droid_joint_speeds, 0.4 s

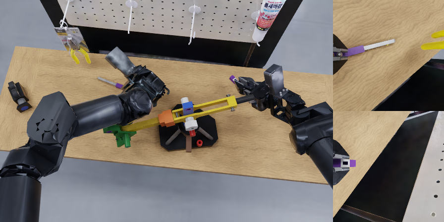R joints -60 -42 82 -59 -63 3 25, 632 -194 187, 59 64 -50, 72 -69 -3, 13. L joints -77 13 -110 -60 158 -29 68, 594 170 157, 29 40 -87, 84 -54 3, 7. Camera 136 -7 1164, 36 4 -93, 11 -99 0

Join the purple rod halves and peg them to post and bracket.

[0.00, 0.00, 0.00, 0.00, 0.00, 0.00, 0.00, 1.00, -0.04, 0.02, 0.01, -0.07, -0.01, -0.04, 0.06, 1.00]
